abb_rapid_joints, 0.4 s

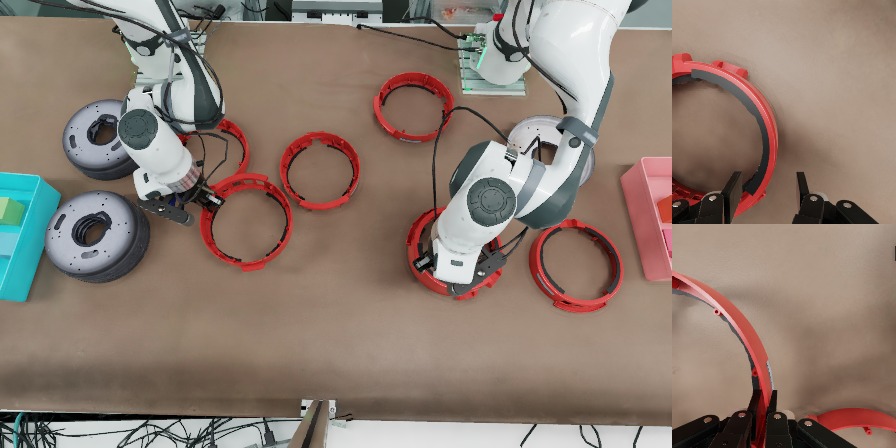R joints 51 18 -28 -126 17 144 34, 514 -295 113, 1 6 -100, -38 -92 -6, 9. L joints -12 37 -13 -82 8 119 -63, 660 241 178, 0 -1 -100, 56 -83 1, 48. Camera 881 24 1056, -33 0 -95, -1 100 0
T_ROB_R: MoveAbsJ [51.0,18.1,-27.7,-126.1,17.0,143.6,33.7], vmax, fine, tool0;
T_ROB_R: g_MoveTo 8.7;
T_ROB_L: MoveAbsJ [-12.2,37.3,-13.2,-82.4,7.5,118.8,-62.7], vmax, fine, tool0;
T_ROB_L: g_MoveTo 48.3;

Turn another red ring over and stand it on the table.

T_ROB_R: MoveAbsJ [48.4,16.7,-26.2,-126.3,14.1,142.9,35.4], vmax, fine, tool0;
T_ROB_R: g_MoveTo 0.2;
T_ROB_L: MoveAbsJ [-12.2,37.7,-13.2,-81.8,8.1,117.4,-62.7], vmax, fine, tool0;
T_ROB_L: g_MoveTo 47.9;
